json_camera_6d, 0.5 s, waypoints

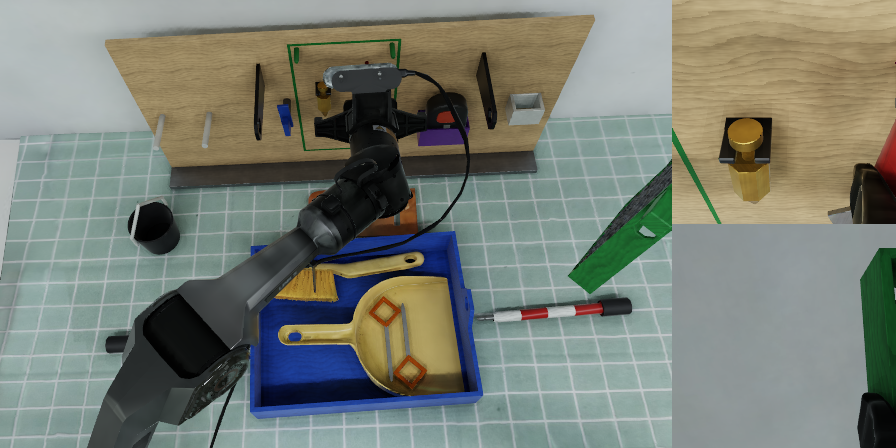R 368 -96 479, -21 -85 48, -15 51 85, 5. L 45 -170 805, -1 -56 83, 100 -4 -2, 18. Camera 858, -4 -45 -89
{"right": {"position": [0.368, -0.096, 0.479], "rotation": [0.965, -0.108, 0.240, -0.153, 0.512, 0.845], "gripper": 0.005}, "left": {"position": [0.045, -0.170, 0.805], "rotation": [-0.045, -0.825, -0.563, 0.999, -0.043, -0.017], "gripper": 0.018}}

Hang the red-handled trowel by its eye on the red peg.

{"right": {"position": [0.369, -0.096, 0.479], "rotation": [0.965, -0.106, 0.241, -0.155, 0.513, 0.844], "gripper": 0.000}, "left": {"position": [0.046, -0.168, 0.811], "rotation": [-0.045, -0.824, -0.565, 0.999, -0.041, -0.020], "gripper": 0.000}}
